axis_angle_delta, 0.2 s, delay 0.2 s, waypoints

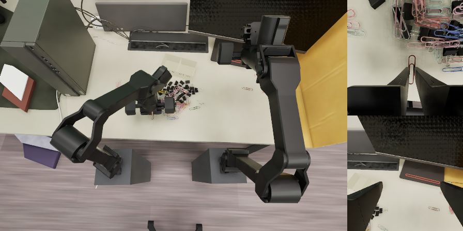R 352 -236 268, 76 -1 -66, 0 -100 0, 86. L 212 77 42, -3 2 -100, 4 -100 -2, 6. Camera -46 -4 772, 32 -1 -95, -1 -100 1

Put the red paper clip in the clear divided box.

right position: 0.0 0.0 0.0
left position: 4.0 -3.0 3.0; rotation: 0.14 0.44 -0.89 0.1; gripper: 0.0
